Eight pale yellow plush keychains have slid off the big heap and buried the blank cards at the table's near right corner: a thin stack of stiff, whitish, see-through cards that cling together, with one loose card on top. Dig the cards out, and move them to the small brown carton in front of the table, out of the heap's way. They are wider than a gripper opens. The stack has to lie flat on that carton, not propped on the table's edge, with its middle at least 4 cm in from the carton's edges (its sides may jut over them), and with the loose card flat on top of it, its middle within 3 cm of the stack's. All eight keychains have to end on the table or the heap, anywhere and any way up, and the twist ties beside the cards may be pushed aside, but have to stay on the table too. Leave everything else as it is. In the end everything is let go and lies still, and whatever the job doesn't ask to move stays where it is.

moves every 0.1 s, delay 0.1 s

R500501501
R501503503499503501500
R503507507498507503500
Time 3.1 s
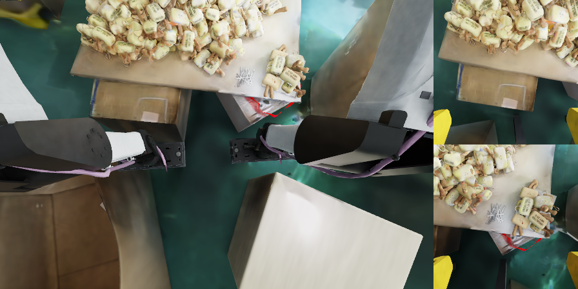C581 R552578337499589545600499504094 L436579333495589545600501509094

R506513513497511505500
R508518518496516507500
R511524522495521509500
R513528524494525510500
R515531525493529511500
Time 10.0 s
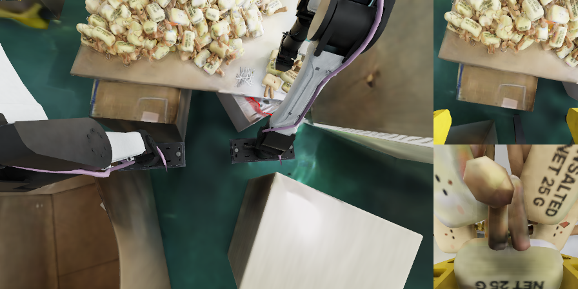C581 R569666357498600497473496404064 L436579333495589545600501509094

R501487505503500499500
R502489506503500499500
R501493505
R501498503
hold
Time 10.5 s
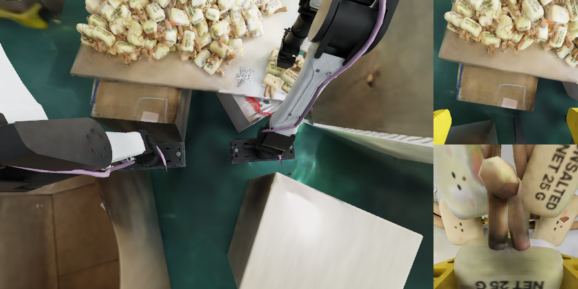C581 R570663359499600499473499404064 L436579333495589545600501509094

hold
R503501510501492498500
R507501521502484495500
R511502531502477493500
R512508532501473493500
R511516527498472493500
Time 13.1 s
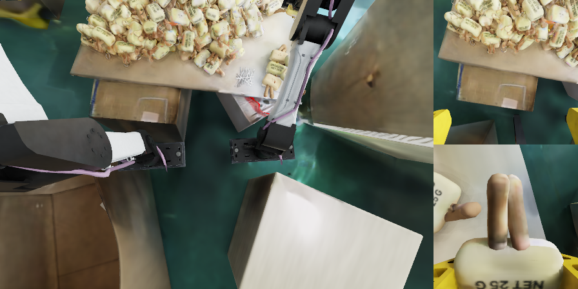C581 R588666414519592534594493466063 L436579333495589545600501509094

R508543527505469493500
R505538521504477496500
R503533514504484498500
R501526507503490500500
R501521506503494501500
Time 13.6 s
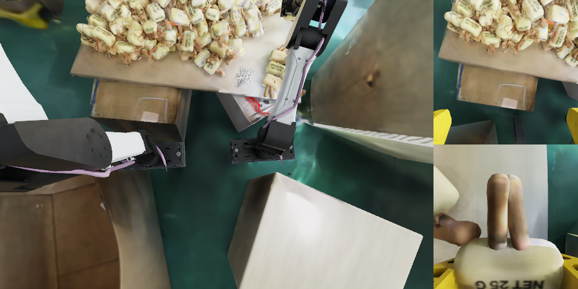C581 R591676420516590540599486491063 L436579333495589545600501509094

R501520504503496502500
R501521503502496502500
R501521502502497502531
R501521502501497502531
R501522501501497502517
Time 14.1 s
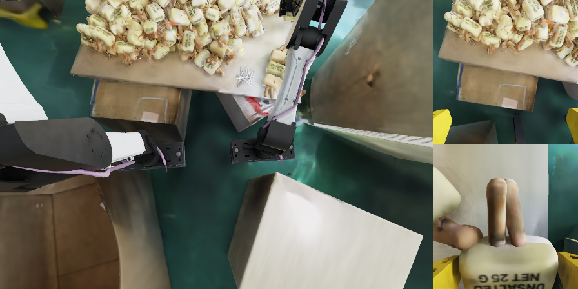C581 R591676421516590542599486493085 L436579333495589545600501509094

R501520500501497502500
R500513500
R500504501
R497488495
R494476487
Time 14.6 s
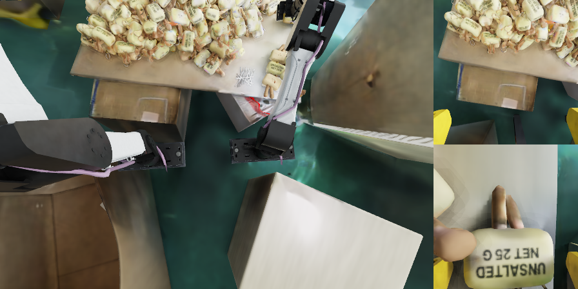C581 R591681421514589543599487495093 L436579333495589545600501509094

R493460480
R494442483
R498438483501500499500
R500440481500500500500
R501450473496500501500
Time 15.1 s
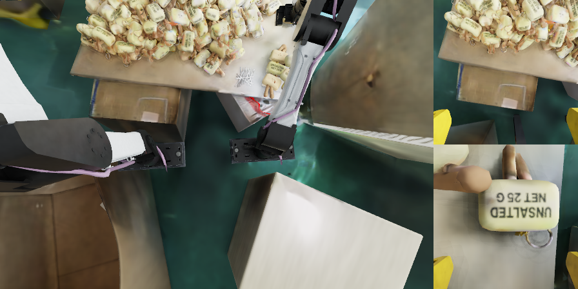C581 R588676411511592538599489496093 L436579333495589545600501509094

R501462461491500502500
R500470454488500503500
R499472451487499503500
R498470451487499503500
R498467452488499503500
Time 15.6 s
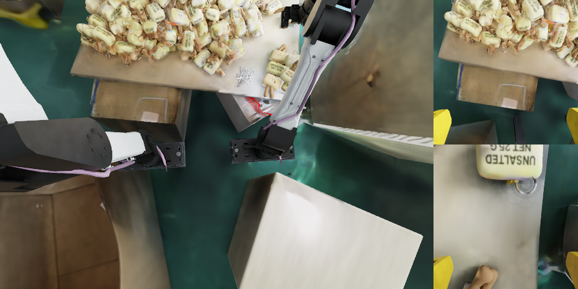C581 R589668397508596527600493497093 L436579333495589545600501509094

R497466452488499503500
R497467451487498503500
R497470453487498503500
R496472457488498503500
R496475461490499503500
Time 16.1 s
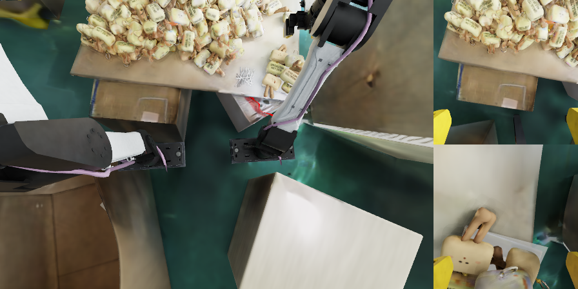C581 R589662381503599512600497500093 L436579333495589545600501509094

R496478471492499502500
R496478475494499501500
R497478478495499501500
R497477478495500500500
R498476480495500500500
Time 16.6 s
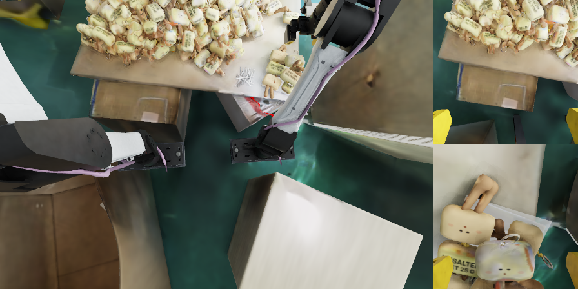C581 R588661373500600505600500501093 L436579333495589545600501509094

R499477481496500500500
R499479481496500500500
R499479480495500500500
R498479481496500500500
R498479484496500499500
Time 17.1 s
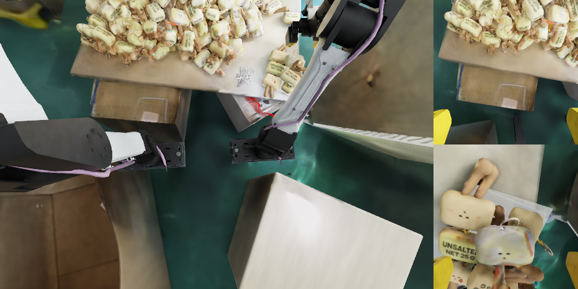C581 R588659370499600501600501501093 L436579333495589545600501509094

R498480487
R499480490
R499481491
R500481491
R500481491
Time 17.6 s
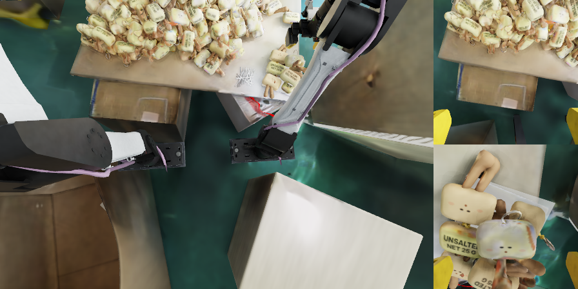C581 R588659368498600500600502501093 L436579333495589545600501509094

R500483493
R500489494
R499497495
R499503497
R499503498
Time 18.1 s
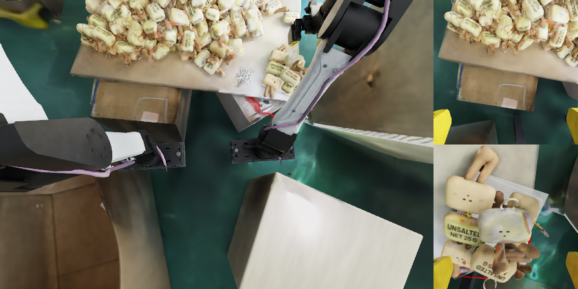C581 R588653366500600499600500501093 L436579333495589545600501509094

R499503500
R499503500
R500503501
R500502501
R500502501
R500502501
R500502501
R500502501
R500502501
R500502501
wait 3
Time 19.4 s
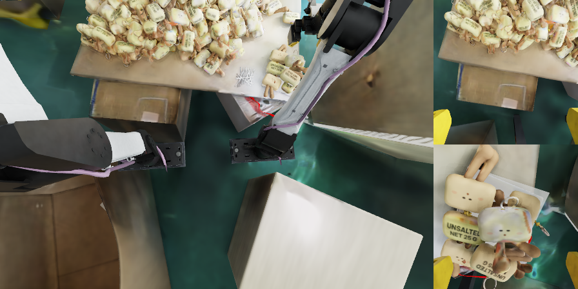C581 R588654366500600499600500501093 L436579333495589545600501509094

hold
R499513496500501501500
R498525492500502501500
R497535490500503501500
R499538494501503500500
R502539501502503500500
R504540504503503500500
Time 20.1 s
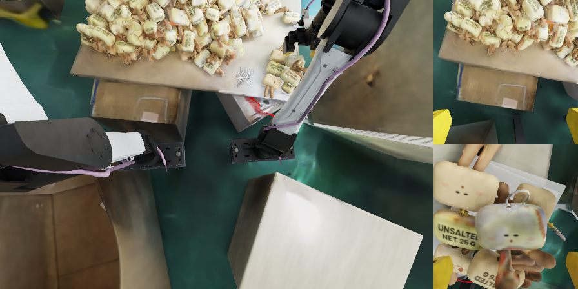C581 R586664362499600497600501500093 L436579333495589545600501509094

R504533504502502500500
R503525503502502500500
R503515504502502500500
R502509503
R501506501
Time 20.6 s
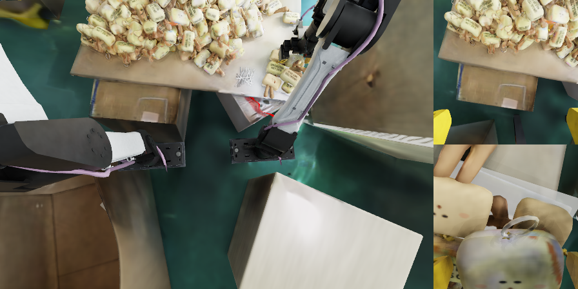C581 R587674363500600498600500500093 L436579333495589545600501509094

R500506499
R500505498
R500505497
R500505497
R500503498
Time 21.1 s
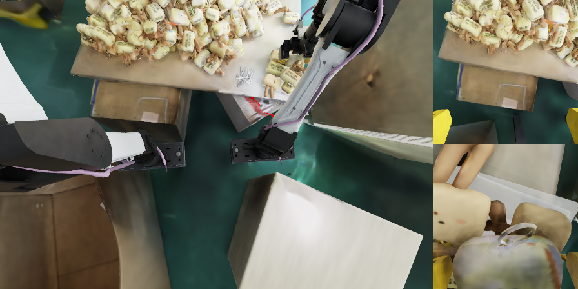C581 R587675363500600499600500499093 L436579333495589545600501509094

R499501499500501501467
R499500500501500500467
R498499501501500500483
R499499501500500500495
R499498501500500500495
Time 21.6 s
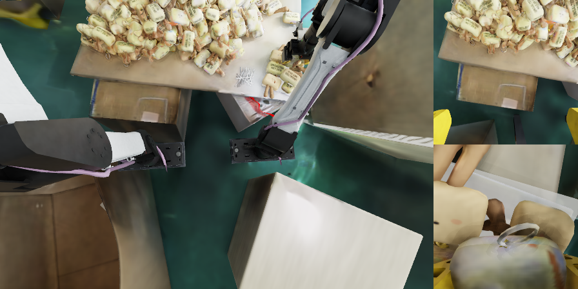C581 R587676363500600499600500498066 L436579333495589545600501509094

R499498501500500500495
R499485501500499500505
R499473501
R499461501
R500450503
R503454507503500499500
R503465509504500498500
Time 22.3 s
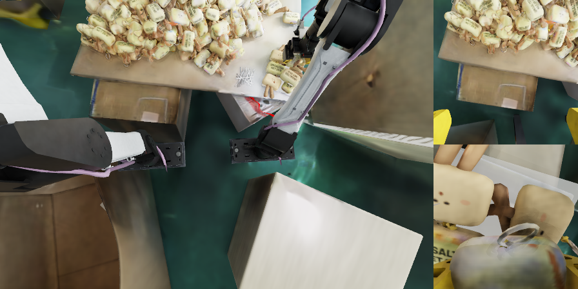C581 R586670361498600495600502497065 L436579333495589545600501509094

R502478506503499499500
R501485504
R502485505503499499500
R502485506503499498500
R503486507504499498500
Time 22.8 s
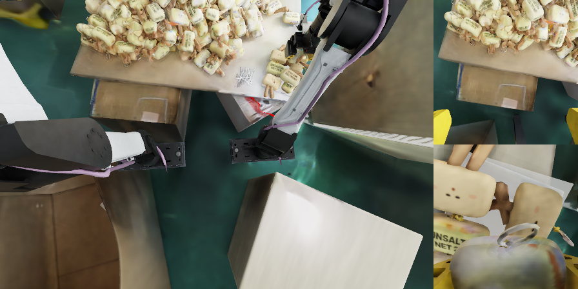C581 R586666361498600495600502497065 L436579333495589545600501509094

R503487507504499498500
R503492505
R501498503
hold
R500502500
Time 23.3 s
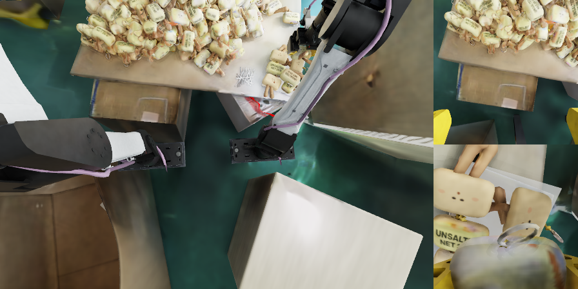C581 R587662363500600499600500497065 L436579333495589545600501509094

R500502500
R500502500
R500502500
R500502500
R500502499
R500502499
R500502499
R500502499
R500502512501501500500
R501502525503501499500
R502502537504502499500
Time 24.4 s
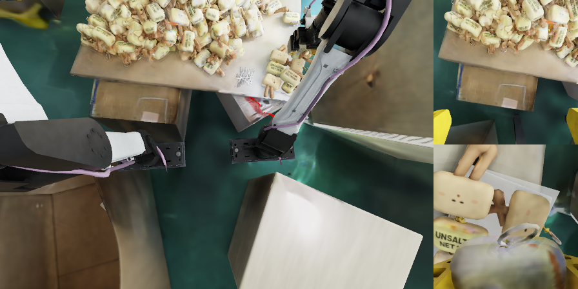C581 R588662365500600501600500498065 L436579333495589545600501509094

R499507539503502500500
R496512536502503500500
R496513532501503501500
R497513532501504501500
R498512534502504501500
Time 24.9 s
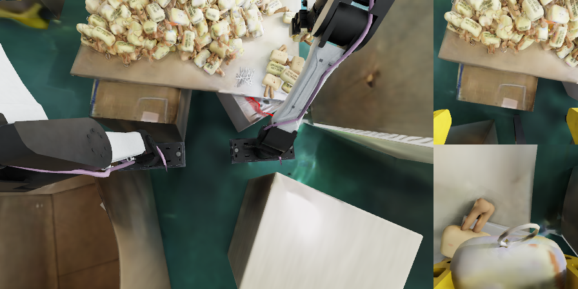C581 R590660382504599510600496498065 L436579333495589545600501509094

R497514534503504501500
R496517533502504501500
R495525531502504501500
R496531529502504501500
R496539523502504501500
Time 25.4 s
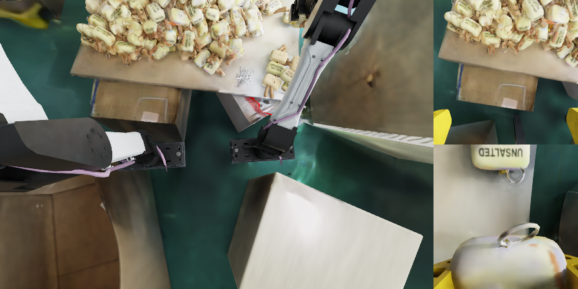C581 R591662398507598518600494496065 L436579333495589545600501509094

R497543521503504501500
R498545522504504500500
R499544525505504500500
R499536521505503500500
R499530513503503500500
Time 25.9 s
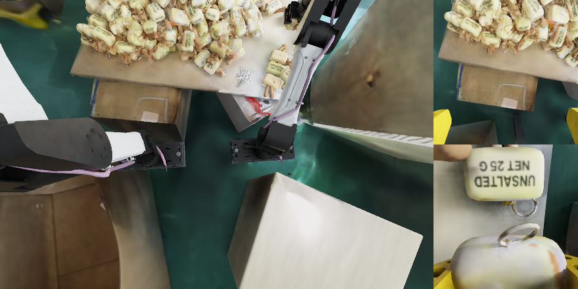C581 R590675406507597522600494494065 L436579333495589545600501509094

R498521505502503500500
R499516505502503500500
R499515504
R498515501
R497515499499502501529
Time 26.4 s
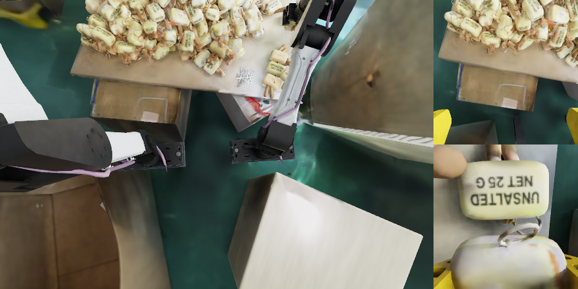C581 R591678408508596525600493493065 L436579333495589545600501509094

R497516499499502501529
R497516499499502501518
R497515499
R497514498
R498511498
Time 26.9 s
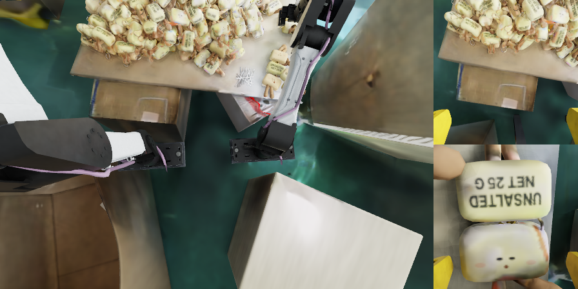C581 R590680408508597525599494492093 L436579333495589545600501509094

R498492496
R498476493
R497462489
R498441493
R499436489503503499500
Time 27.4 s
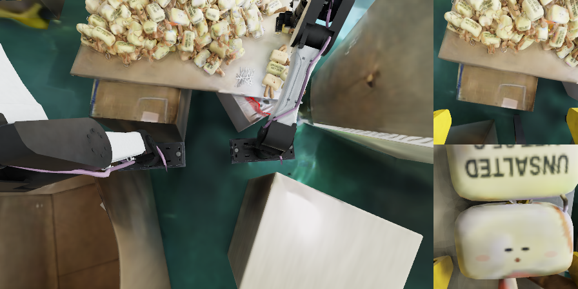C581 R588683404506598520599495491093 L436579333495589545600501509094

R500440482502506500500
R499454471500510501500
R500466465499512502500
R501473462498514502500
R503472464499515501500
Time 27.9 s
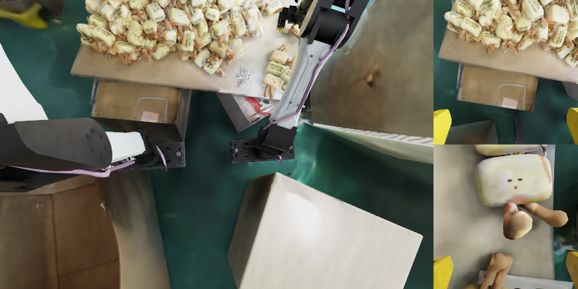C581 R585670393505599516599498483093 L436579333495589545600501509094

R506469466500516500500
R507468465501516500500
R507468466501516500500
R507470464500516500500
R506472463499516501500
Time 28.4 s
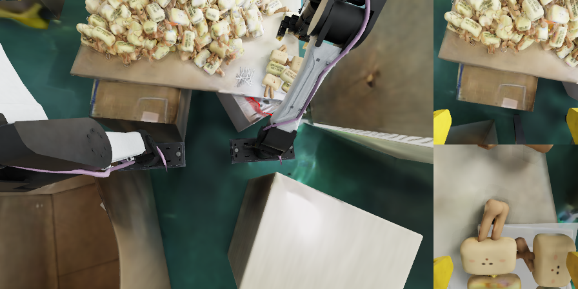C581 R583666377503600509594500466093 L436579333495589545600501509094

R505473461498516501500
R504474460498515501500
R502475459498515501500
R502478471499511500500
R502480473499510500500
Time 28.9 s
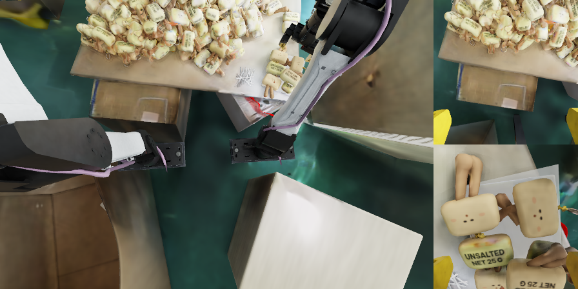C581 R583662362501600504586501450093 L436579333495589545600501509094

R503481474498510500500
R502482471498510501500
R503482478499507500500
R502482481499506500500
R501483482499505500500
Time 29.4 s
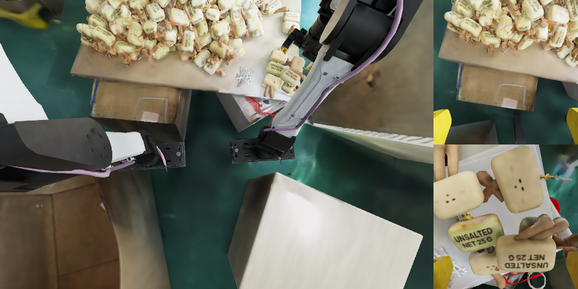C581 R583660355500600501581501441093 L436579333495589545600501509094

R501484480499505500500
R502484480499505500500
R502485482499505500500
R501485484499504500500
R500485484499504501500
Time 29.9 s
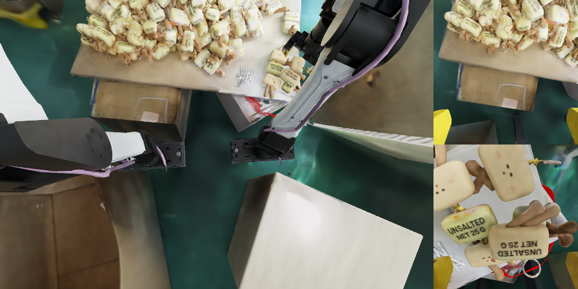C581 R583659351500600500578500437093 L436579333495589545600501509094

R500485484499504500500
R501486487
R501487489
R501487491
R501487491
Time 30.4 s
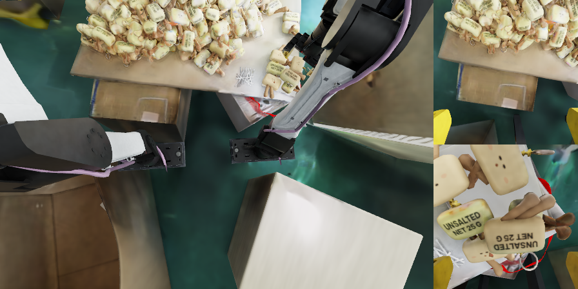C581 R582658349499600499576500435093 L436579333495589545600501509094

R501487492
R501487492
R502489493
R501494495
R500499496
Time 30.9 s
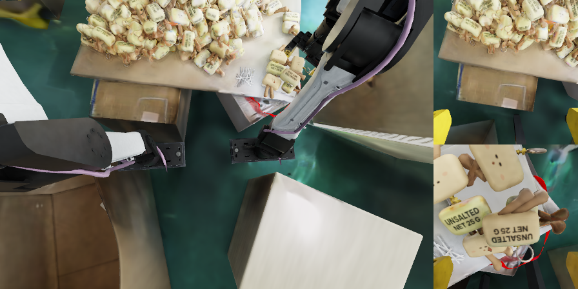C581 R583655348500600500575500434093 L436579333495589545600501509094

R499502498
hold
hold
hold
R498512498500497500500
R495523494500495501500
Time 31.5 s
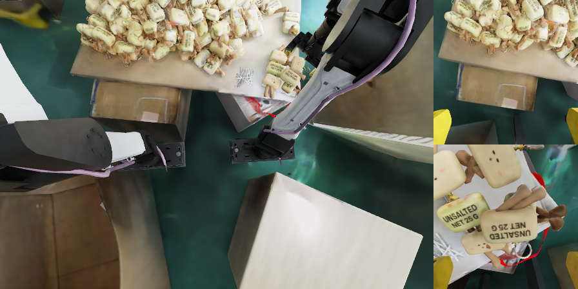C581 R583655347499600499575500433093 L436579333495589545600501509094

R495533493500494500500
R496537496501494500500
R499541502501496499500
R501543506502497499500
R502537507502497499500
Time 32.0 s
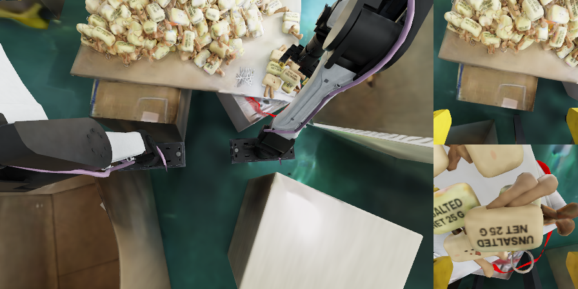C581 R580666342498600497577500436093 L436579333495589545600501509094

R502529506502498499500
R502520506
R501515505
R500512503
R499510501
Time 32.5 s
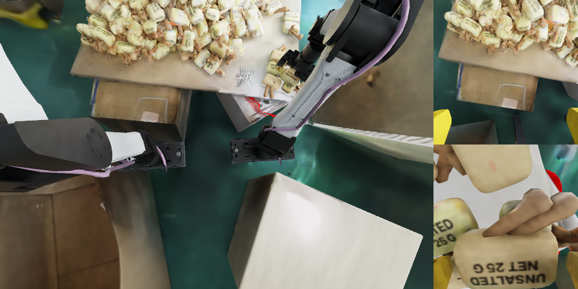C581 R581673344500600500577500436093 L436579333495589545600501509094

R498510499
R498510499
R497510498
R498508498
R499504499499499501467
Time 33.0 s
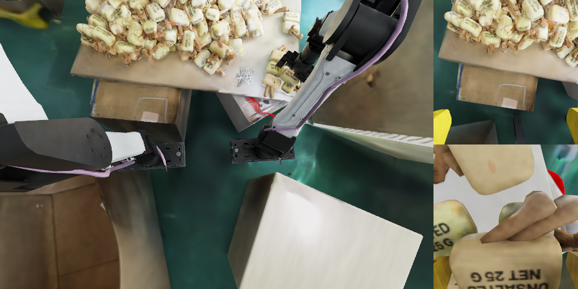C581 R581674344499600499577500437093 L436579333495589545600501509094

R500501500500499500467
R500500501500499500483
R500500501500500500494
R500500501500500500494
R500500501500500500495
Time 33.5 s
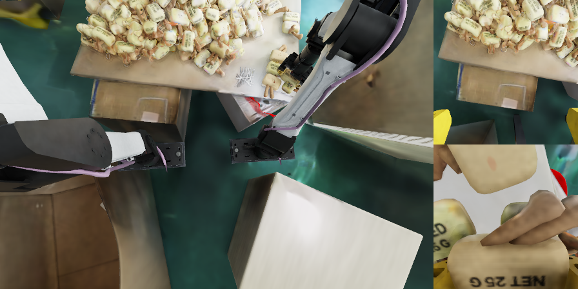C581 R581675343499600499578500438066 L436579333495589545600501509094

R500487501500500500505
R501474501
R501462501
R501451503
R502458505503500499500
R502471504
R500485500
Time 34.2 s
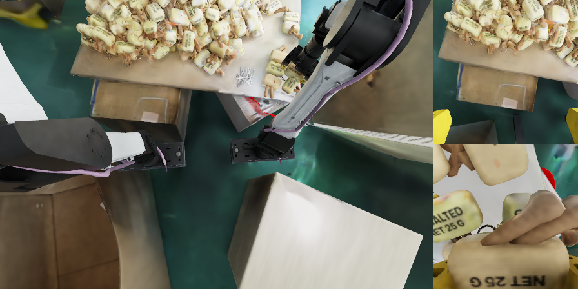C581 R581666344499600499578500438066 L436579333495589545600501509094

R500489500
R501490502
R502489502
R502490504
R502491505
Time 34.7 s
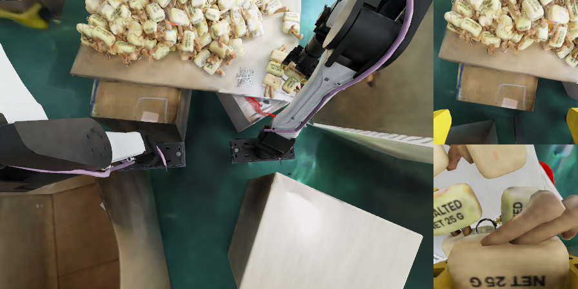C581 R581665343498600497578500438066 L436579333495589545600501509094

R502493505
R501497502
hold
hold
R502501512500497500500
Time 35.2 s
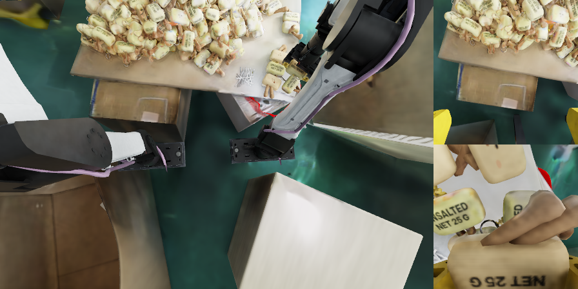C581 R581663344499600499578500438066 L436579333495589545600501509094

R503501525500493499500
R505502537501490499500
R502509538499487500500
R500514532496487501500
R499515529495487501500
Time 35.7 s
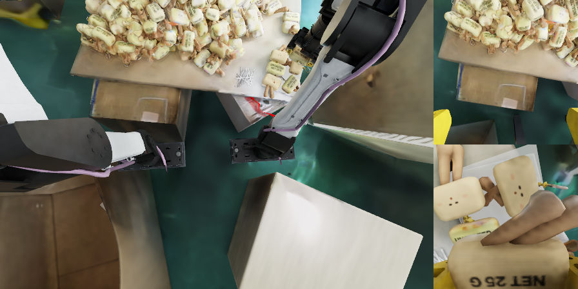C581 R584659358502600505584501445066 L436579333495589545600501509094

R500515530496487501500
R500514530496487501500
R500515530496487501500
R500516530496487501500
R499519529495486501500
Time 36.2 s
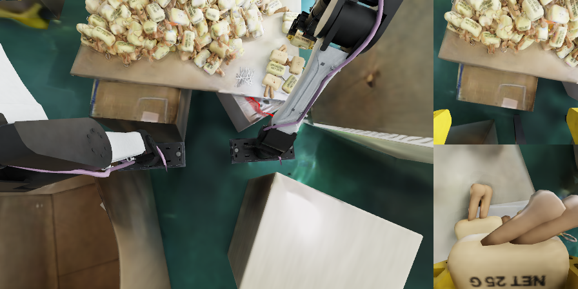C581 R587659374502600507591501459066 L436579333495589545600501509094

R499523528495485501500
R498531525495485501500
R498537522494485501500
R498544518494486501500
R498549516495486501500
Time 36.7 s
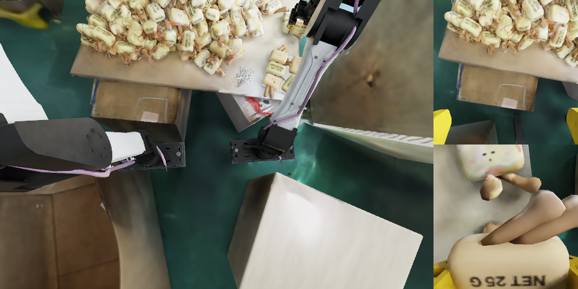C581 R589663389503600508597499475066 L436579333495589545600501509094

R497551513495486500500
R497551514496486500500
R496545508496489500500
R495540500496493501500
R495531494496496501500
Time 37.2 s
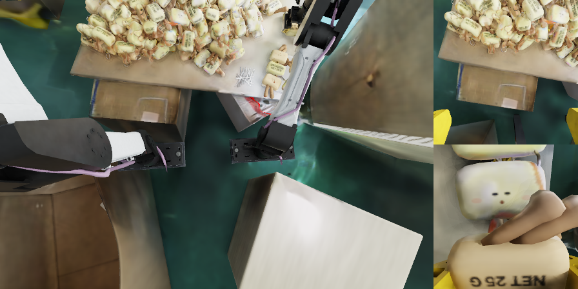C581 R589675397503600508599498489066 L436579333495589545600501509094

R497526494497498501500
R497524495497499501500
R497524494497499501500
R497524494496499501528
R497524494496500501528
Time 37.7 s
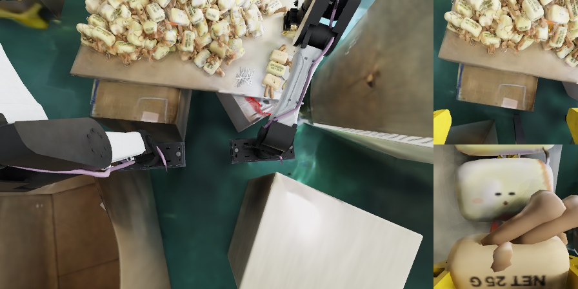C581 R589676397502600508600498491071 L436579333495589545600501509094

R497524494496500501517
R496521493497500501500
R498512496
R499504500
R499486501
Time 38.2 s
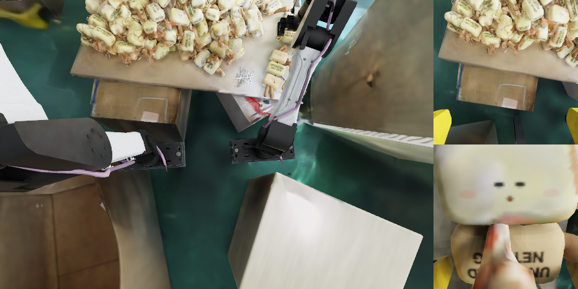C581 R588683395501600504600499492093 L436579333495589545600501509094

R499473500
R499461498
R499448499
R495443493501502500500
R491443486501504500500
